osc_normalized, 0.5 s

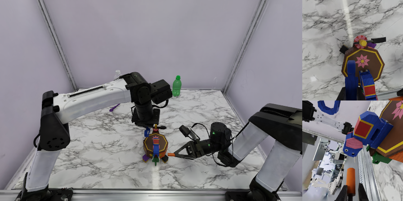R 139 -112 117, -21 97 -8, 37 0 -93, 11. L 230 8 182, 23 -10 -97, -16 -99 7, 16. Camera -174 1 659, 77 -1 -64, 0 -100 1

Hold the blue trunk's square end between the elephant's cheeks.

[0.000, 0.000, 0.000, 0.000, 0.000, 0.000, 1.00, -0.458, -0.094, -0.001, 0.011, 0.038, 0.080, 1.00]
